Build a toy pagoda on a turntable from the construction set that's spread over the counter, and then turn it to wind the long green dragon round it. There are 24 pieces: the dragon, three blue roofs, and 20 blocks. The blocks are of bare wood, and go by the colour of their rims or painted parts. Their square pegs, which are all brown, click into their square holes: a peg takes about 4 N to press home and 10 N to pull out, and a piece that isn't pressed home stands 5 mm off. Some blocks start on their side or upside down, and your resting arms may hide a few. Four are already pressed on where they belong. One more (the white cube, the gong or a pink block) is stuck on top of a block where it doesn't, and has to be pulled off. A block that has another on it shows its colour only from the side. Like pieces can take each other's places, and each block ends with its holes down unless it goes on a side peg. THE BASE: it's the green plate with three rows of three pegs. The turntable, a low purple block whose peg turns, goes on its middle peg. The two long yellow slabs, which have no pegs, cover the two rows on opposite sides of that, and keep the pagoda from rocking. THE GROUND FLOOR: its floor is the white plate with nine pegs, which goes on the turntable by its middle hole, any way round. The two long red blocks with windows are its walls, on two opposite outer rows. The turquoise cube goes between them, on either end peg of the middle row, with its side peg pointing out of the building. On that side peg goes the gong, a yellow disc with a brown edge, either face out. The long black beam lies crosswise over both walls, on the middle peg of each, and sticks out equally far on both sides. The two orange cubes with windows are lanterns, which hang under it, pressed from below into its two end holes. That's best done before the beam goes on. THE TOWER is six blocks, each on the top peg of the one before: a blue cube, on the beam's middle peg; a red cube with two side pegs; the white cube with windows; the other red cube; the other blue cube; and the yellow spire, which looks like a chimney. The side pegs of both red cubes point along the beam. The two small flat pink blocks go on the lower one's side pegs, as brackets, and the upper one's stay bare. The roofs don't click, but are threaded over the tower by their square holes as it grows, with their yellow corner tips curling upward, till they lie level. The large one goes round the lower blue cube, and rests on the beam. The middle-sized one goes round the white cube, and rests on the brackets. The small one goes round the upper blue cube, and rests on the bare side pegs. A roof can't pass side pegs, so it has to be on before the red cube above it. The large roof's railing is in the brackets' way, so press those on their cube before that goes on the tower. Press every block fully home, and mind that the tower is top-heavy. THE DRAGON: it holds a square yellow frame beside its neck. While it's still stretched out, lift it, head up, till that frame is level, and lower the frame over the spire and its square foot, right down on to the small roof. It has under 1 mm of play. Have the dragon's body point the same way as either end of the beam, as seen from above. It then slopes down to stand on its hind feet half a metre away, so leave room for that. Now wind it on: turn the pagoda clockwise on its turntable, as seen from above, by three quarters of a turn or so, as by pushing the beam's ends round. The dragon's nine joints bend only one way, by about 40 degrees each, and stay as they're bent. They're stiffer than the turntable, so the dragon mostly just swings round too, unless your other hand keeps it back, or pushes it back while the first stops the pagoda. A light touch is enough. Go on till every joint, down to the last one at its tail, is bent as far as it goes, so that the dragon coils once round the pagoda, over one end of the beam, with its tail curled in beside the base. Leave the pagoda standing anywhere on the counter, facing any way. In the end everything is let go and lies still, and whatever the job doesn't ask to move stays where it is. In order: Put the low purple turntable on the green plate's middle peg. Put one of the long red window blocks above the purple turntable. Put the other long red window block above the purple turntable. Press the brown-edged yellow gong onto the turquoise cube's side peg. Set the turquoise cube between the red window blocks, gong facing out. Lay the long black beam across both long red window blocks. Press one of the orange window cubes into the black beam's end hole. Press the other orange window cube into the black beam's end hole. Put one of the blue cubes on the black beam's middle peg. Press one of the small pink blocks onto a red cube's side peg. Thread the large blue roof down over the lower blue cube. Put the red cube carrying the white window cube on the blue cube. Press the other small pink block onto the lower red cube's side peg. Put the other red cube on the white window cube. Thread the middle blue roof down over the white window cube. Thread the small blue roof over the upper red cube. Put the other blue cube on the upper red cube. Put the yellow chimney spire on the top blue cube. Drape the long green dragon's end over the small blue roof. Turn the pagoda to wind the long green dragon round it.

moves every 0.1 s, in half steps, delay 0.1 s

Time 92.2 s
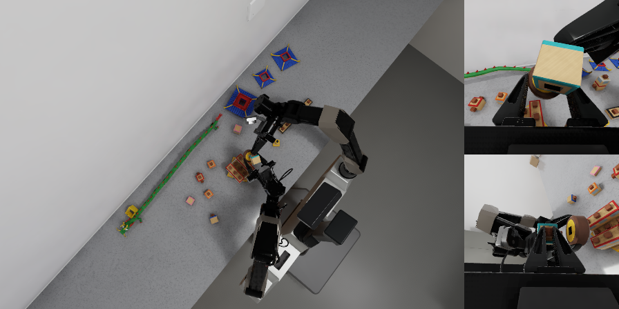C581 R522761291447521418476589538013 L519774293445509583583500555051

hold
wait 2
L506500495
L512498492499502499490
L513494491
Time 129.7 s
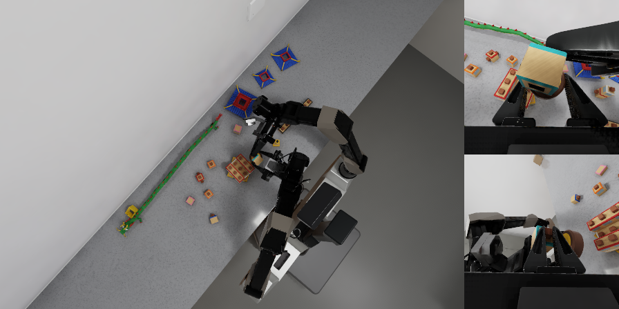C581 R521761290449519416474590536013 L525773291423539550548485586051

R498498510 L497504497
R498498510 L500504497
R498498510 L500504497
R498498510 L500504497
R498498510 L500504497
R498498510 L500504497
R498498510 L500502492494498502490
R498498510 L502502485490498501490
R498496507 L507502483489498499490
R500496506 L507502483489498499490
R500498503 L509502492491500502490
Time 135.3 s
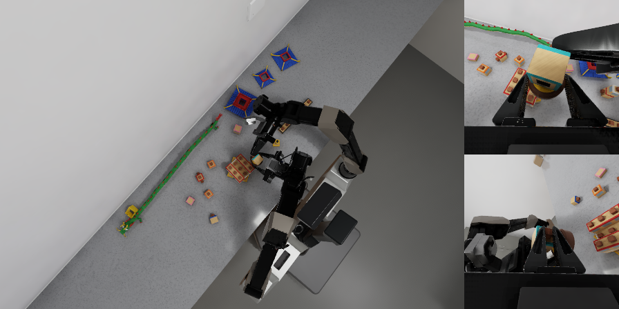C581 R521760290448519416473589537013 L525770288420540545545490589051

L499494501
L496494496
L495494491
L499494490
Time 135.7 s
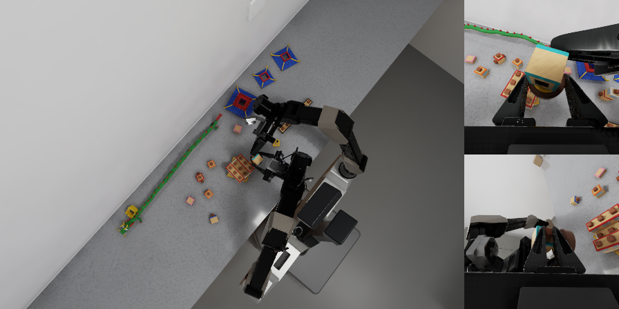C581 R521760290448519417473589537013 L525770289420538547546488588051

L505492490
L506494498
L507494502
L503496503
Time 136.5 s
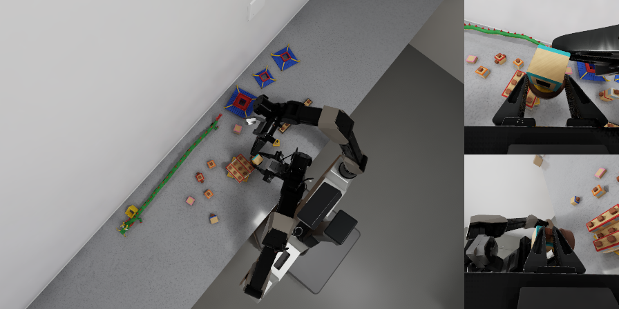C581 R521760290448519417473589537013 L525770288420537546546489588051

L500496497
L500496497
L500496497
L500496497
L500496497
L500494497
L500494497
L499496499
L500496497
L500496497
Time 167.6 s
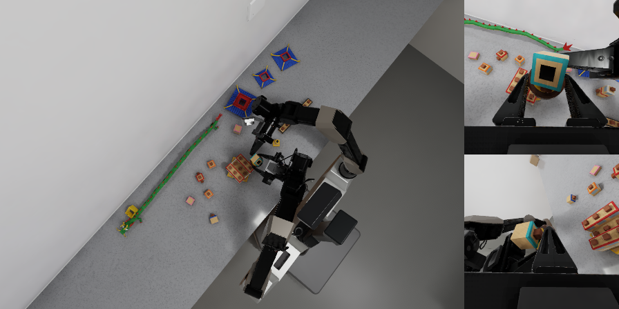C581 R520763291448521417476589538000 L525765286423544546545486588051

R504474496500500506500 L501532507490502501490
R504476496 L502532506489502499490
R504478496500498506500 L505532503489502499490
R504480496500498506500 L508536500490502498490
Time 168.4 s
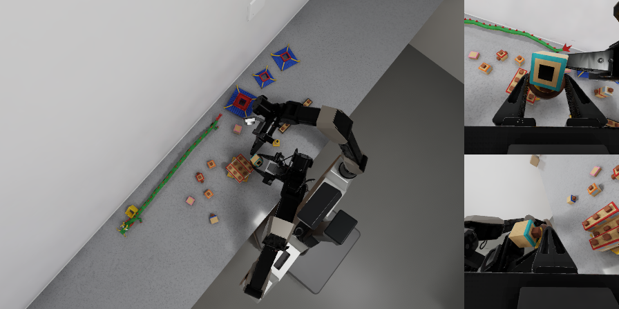C581 R521763291448521417476589538000 L525765286423544546545485588051

R504480496500498506500 L505532503489502499490
R504480496498498507500 L507532502489502499490
R503480497498498507500 L507536505492504500490
R504478496 L507538505492504500490
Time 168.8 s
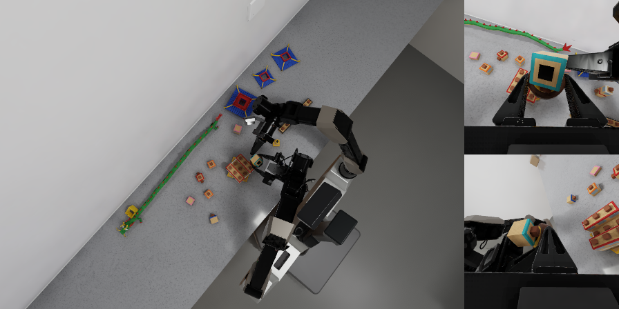C581 R521763291447521418475589538000 L525765286423544547545485588051

R503478495 L507534502489502499490
R502478496 L507530502490502498490
R504478496 L508536503490502498490
R504478496 L508540503489504499490
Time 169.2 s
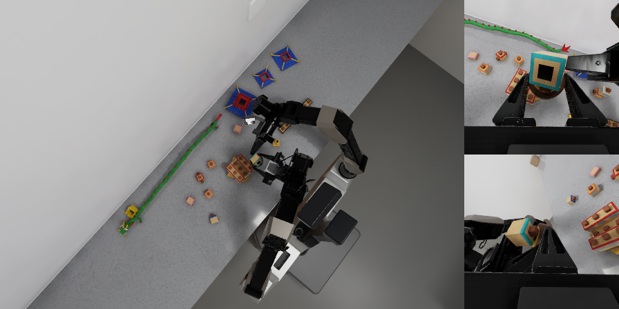C581 R521763291447521418475589538000 L525764286423544547545485588051

R503478497 L508538503489504499490
R503480497 L507538502489502499490
R503478495 L507534502490502498490
R503478495 L507534505490504498490
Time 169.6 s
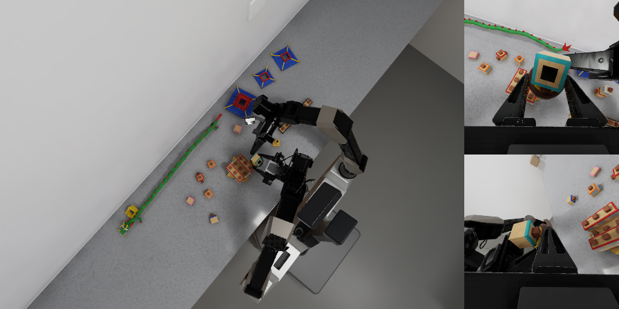C581 R521763291447521418475589538000 L525765286423544546545485588051

R504478496 L507536505489504499490
R503480497 L507536502489502499490
R503478497 L507536502489502499490
R504478496 L508536503490504498490
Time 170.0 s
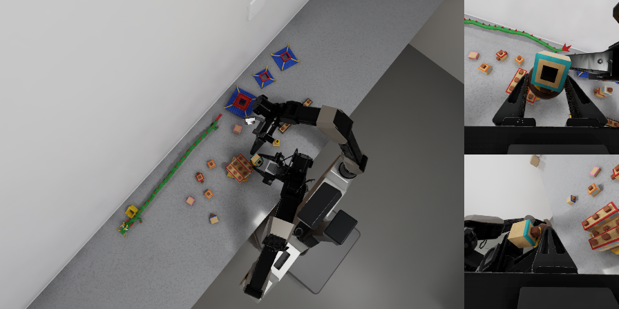C581 R521763291447521418475589538000 L525764286423544546545485588051

R503480495 L508538503489504499490
R503478495 L507536502489502499490
R503478497 L508534503489502499490
R503478497 L510536505490504498490
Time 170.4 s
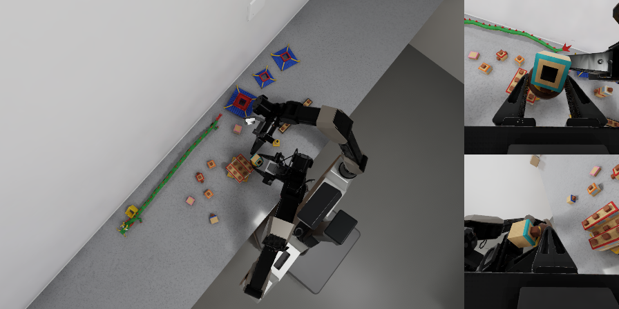C581 R521763291448521417476589538000 L525764286423544546545485588051

R503478497 L508540506489504499490
R504480496 L507538502489502499490
R504480496 L507536502489502499490
R503478495 L508536503489504499490
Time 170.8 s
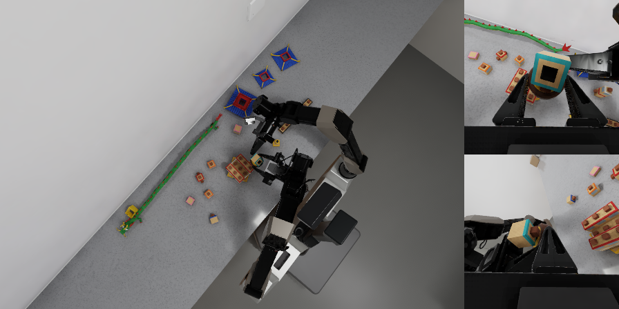C581 R521763291447521418476589538000 L525764286423544546545485588051

R502478496 L507538505489504499490
R503478497 L508538503490502498490
R503478497 L508536503490502498490
R503478495 L508536503489504499490
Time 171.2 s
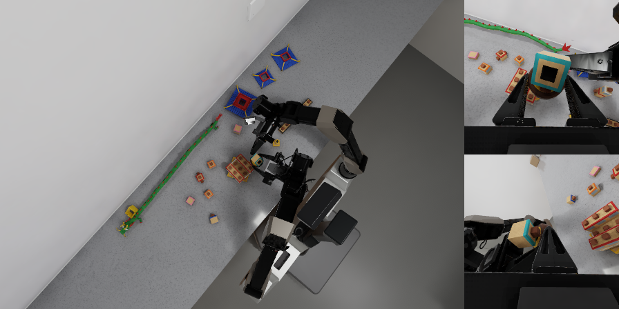C581 R521763291447521418476589538000 L525765286423544546545485588051

R503480495 L508538503489504499490
R504478496 L507538502489504499490
R503478497 L507534502489502499490
R503478497 L507532502490502498490
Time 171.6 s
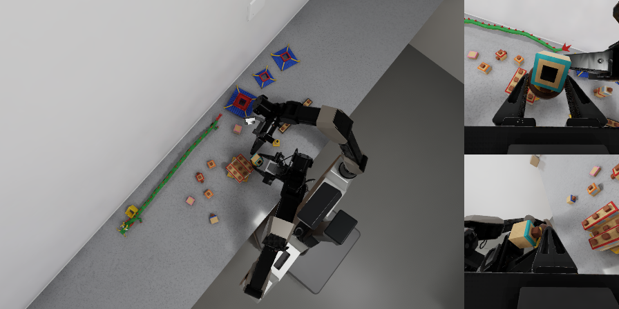C581 R521763291447521418476589538000 L525765286423544546545486588051

R503478497 L508536506492504500490
R504478496 L507538505490504498490
R503478495 L506534500489502499490
R502478496 L507532502489502499490
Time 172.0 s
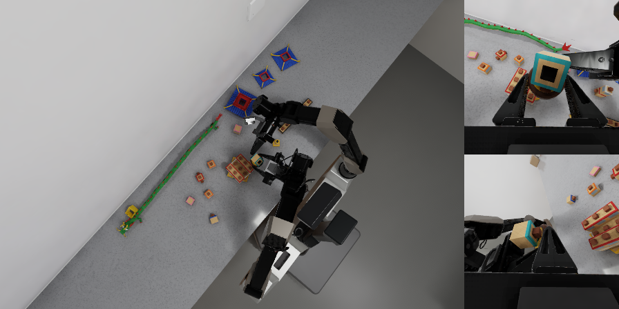C581 R521763292447521418476589538000 L525765286423544546545486588051

R503478497 L508536503490504498490
R503478497 L508540503489504499490
R504478496 L507538502489502499490
R503480495 L507534505489502499490
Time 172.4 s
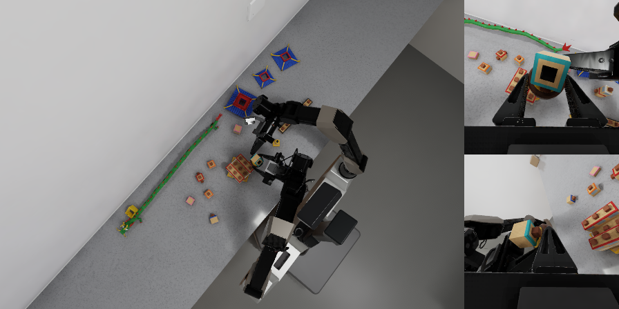C581 R521763292447521418476589538000 L525765286423544546545486588051

R503480495 L507536505490504498490
R503478497 L510540505489504499490
R503478497 L507538502489502499490
R503478497 L508534503490502498490
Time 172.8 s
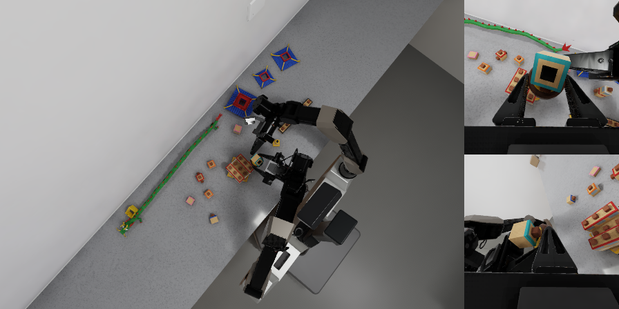C581 R521763292447521418476589538000 L525765286423544546545486588051

R504478496 L508536503489504499490
R503480495 L508538503489504499490
R503480495 L508538503489502499490
R504478496 L505536503490502498490
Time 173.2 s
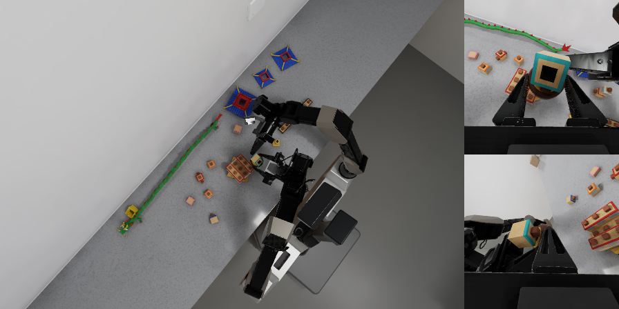C581 R521763292447521418476589538000 L525765286423544546545486588051

R503478497 L507536505490504498490
R503478497 L508536503489504499490
R503478497 L507534502489502499490
R504478496 L507534502489502499490
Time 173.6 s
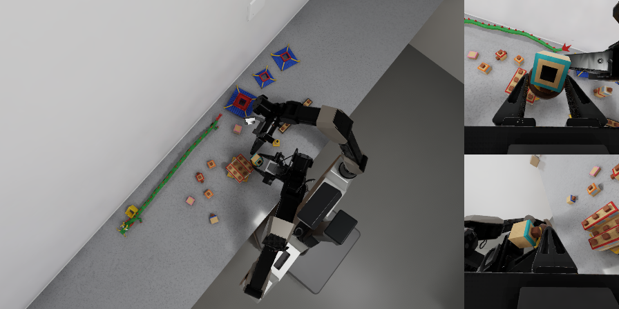C581 R521763292447521418476589538000 L525765286423544546545486588051

R503478495 L508538503490504498490
R503478495 L510540505490504498490
R503478497 L507536502489502499490
R503478497 L507534502489502499490
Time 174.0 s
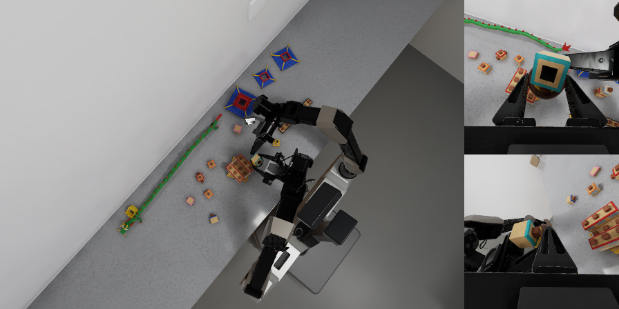C581 R521763292447521418476589538000 L525765286423544546545486588051

R504478496 L507536505489504499490
R504480496 L508540503489504499490
R502478496 L508538503489504499490
R502478496 L508534503490502498490
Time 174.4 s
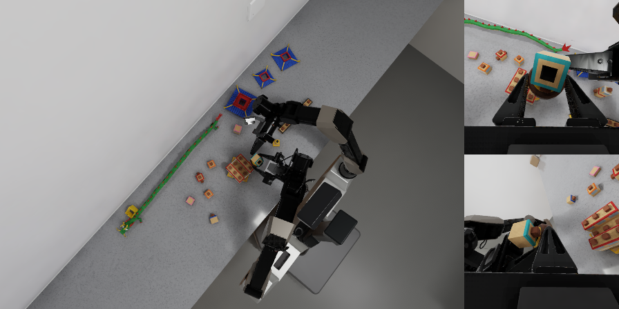C581 R521763292447521418476589538000 L525765286423544546545486588051

R504478496 L508534503490502498490
R504480496 L507536505490504498490
R503478497 L508540503489504499490
R502478496 L507536502489502499490
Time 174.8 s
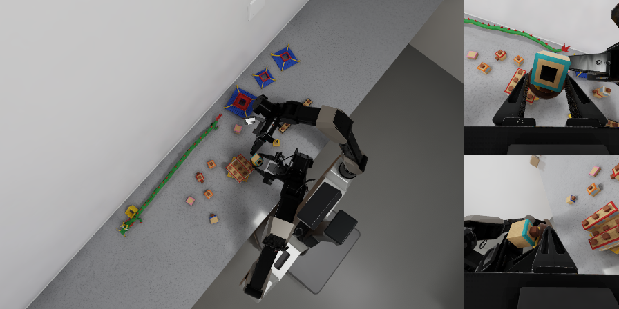C581 R521763292447521418476589538000 L525765286423544546545485588051

R502478496 L507534502489502499490
R504478496 L507536505490504498490
R504478496 L508540503489504499490
R504478496 L507538502489502499490
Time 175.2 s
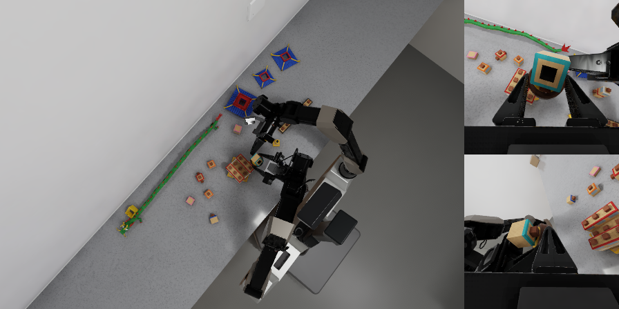C581 R521763292447521418476589538000 L525765286423544546545485588051

R503478497 L507534502489502499490
R502478496 L508536503490504498490
R503478495 L508538503489504499490
R504478496 L507536502489502499490
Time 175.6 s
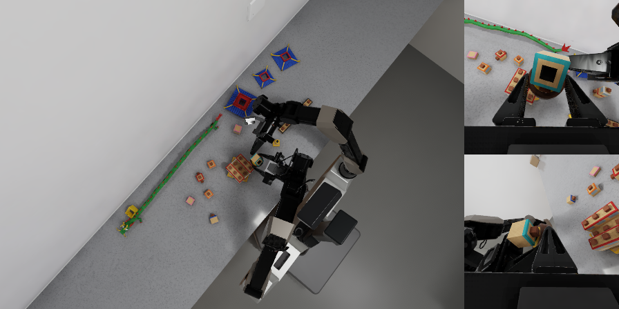C581 R521763292447521418476589538000 L525765286423544546545485588051

R503478497 L508534503489502499490
R503478497 L508536506490504498490
R504478496 L507540505489504499490
R503480495 L507538502489502499490
